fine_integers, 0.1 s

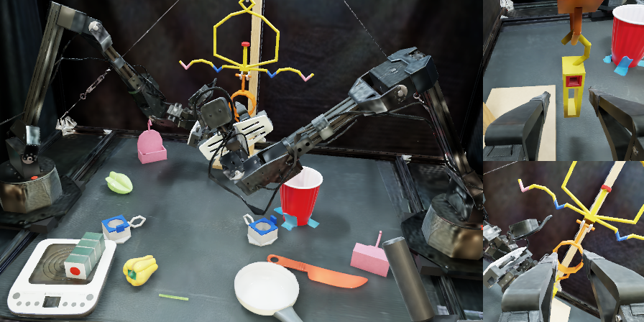R 100 25 251, 93 27 26, 11 -87 49, 25. L 245 32 99, -9 -96 -25, -100 10 -1, 40. Camera -808 -98 618, 88 9 -47, 12 -99 4
9994,2479,25074,16534,7063,23314,2481,24465,3201,9945,13096,-14525,10234,3991

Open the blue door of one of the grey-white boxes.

10002,2463,25050,16522,7066,23303,2534,24613,4909,10620,13063,-14557,10308,4080
